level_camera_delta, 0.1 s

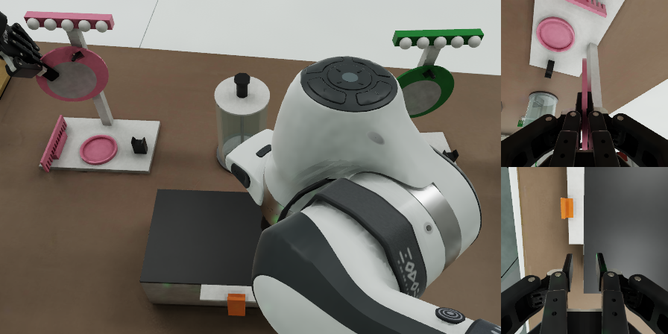R 43 552 239, -10 100 2, 2 -1 100, 28. L -368 546 617, 47 87 16, -33 0 94, 6. Camera 733, 1 81 59, 100 -1 0

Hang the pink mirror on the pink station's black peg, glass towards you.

R464496487498501493499 L500500500500500500494
